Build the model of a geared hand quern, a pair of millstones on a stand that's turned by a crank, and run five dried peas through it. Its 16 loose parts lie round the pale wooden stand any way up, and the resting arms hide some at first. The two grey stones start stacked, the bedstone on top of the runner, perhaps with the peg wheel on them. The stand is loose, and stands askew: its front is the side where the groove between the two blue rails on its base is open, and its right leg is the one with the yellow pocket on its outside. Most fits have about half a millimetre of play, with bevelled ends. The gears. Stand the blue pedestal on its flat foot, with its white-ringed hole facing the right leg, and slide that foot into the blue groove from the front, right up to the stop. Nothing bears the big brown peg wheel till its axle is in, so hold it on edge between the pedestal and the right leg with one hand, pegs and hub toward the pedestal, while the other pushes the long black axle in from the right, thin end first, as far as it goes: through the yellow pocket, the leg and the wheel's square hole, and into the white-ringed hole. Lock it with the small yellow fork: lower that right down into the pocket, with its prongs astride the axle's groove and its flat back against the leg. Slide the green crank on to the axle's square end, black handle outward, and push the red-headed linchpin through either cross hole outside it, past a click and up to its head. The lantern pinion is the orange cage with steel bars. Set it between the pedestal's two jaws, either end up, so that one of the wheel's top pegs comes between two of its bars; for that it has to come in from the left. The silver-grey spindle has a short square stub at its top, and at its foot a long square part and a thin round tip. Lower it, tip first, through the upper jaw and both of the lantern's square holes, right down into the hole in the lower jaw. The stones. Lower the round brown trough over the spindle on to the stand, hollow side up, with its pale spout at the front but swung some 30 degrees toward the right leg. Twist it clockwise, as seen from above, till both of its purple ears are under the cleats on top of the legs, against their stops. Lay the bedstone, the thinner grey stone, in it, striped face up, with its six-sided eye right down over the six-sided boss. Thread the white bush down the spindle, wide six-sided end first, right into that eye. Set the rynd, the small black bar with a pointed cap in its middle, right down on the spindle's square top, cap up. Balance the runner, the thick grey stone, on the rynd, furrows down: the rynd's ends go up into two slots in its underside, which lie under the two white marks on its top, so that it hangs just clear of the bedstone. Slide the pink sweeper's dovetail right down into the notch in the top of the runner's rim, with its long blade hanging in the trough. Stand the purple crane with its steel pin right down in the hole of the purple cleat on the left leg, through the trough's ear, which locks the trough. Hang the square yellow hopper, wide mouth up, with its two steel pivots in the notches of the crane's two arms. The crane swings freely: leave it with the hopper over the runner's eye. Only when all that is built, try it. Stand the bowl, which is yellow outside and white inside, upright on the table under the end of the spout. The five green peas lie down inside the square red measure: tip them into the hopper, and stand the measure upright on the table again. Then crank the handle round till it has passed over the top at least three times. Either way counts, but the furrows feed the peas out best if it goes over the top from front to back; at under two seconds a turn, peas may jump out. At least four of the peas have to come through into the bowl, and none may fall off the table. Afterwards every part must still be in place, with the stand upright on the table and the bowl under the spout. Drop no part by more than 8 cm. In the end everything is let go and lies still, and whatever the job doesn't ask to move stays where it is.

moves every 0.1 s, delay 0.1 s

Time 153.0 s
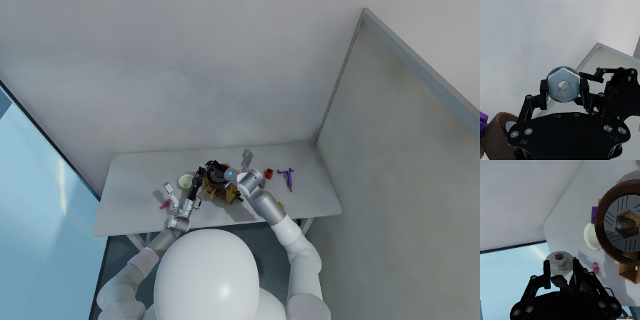C551 R469720418438547563544587478029e558727325 L461723417537444574536435433038e400742300

R498502502
R496503505
R494504508
R493504508
R494503507e488502501
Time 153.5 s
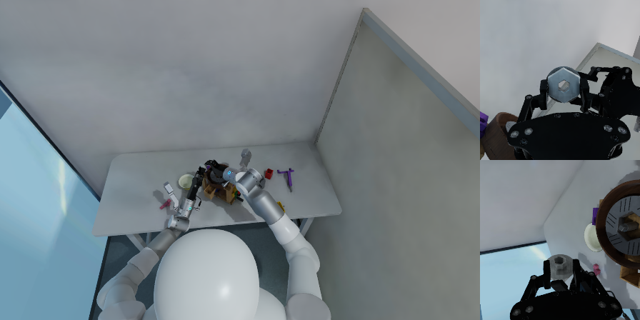C551 R467722420438547563544587478029e556727326 L461723417537444574536435433038e400742300

R496502505e490503500
R497503504
R498505506
R496504506
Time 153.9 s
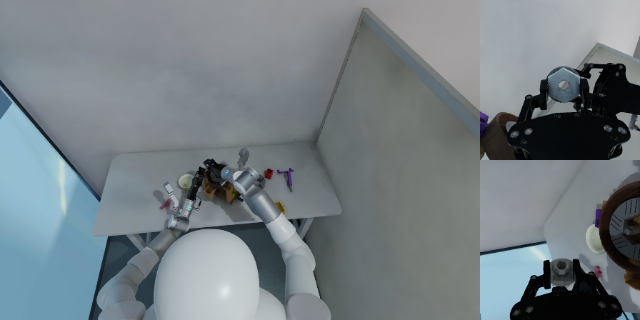C551 R465723422438547563544587478029e553727326 L461723417537444574536435433038e400742300

R497502504
R498501502
R498501503
R498501502501500500471
